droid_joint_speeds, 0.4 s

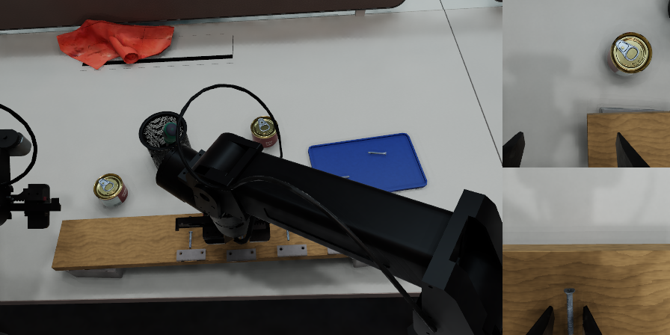R joints 56 125 108 -68 10 54, 260 56 72, 18 0 -98, 6 -100 1, 20. L joints 22 62 52 -48 11 18, 274 375 141, 50 1 -86, 0 -100 -1, 57. Camera -3 -10 691, 53 7 -85, 3 -100 -7

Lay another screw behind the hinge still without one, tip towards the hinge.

[0.01, 0.01, 0.26, -0.25, 0.00, 0.01, 0.77, 0.00, 0.00, 0.00, 0.00, 0.00, 0.00, 0.34]
